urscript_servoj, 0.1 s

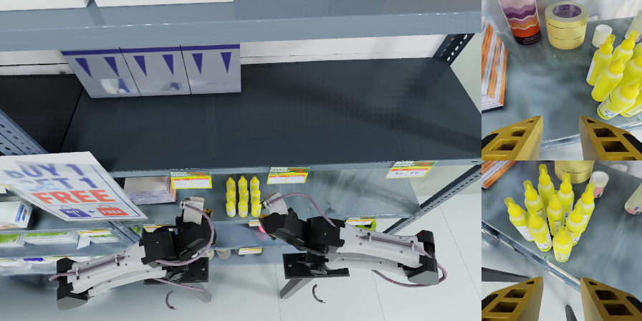R joints 75 34 30 -48 32 32, 133 -77 143, 65 37 -66, 51 -86 2, 32. L joints -73 20 20 -52 -49 -44, 159 143 128, 85 -16 -51, -18 -98 1, 31. Camera -183 16 984, 52 -1 -85, -4 -100 -1
servoj([1.3024, 0.5906, 0.5260, -0.8370, 0.5628, 0.5662]) # right
rq_move(169) # right
servoj([-1.2771, 0.3489, 0.3483, -0.9032, -0.8617, -0.7747]) # left
rq_move(170) # left

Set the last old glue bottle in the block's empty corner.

servoj([1.3101, 0.5882, 0.5431, -0.8451, 0.5799, 0.5814]) # right
rq_move(171) # right
rq_move(171) # left
